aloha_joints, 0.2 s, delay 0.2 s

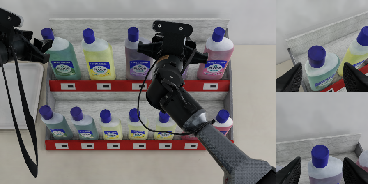R joints 38 109 -103 -59 53 72, 501 -104 336, 88 -20 -43, -22 -98 1, 55. L joints 7 102 -98 -40 50 50, 504 247 332, 71 -39 -58, -48 -88 1, 55. Camera 5 -6 967, 48 0 -88, -1 -100 0
[0.116, 1.788, -1.716, -0.705, 0.865, 0.878, 0.55, 0.661, 1.907, -1.805, -1.032, 0.925, 1.261, 0.55]

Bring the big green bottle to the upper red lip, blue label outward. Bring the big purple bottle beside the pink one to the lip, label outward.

[0.118, 1.791, -1.730, -0.686, 0.869, 0.862, 0.56, 0.662, 1.906, -1.808, -1.024, 0.926, 1.261, 0.56]
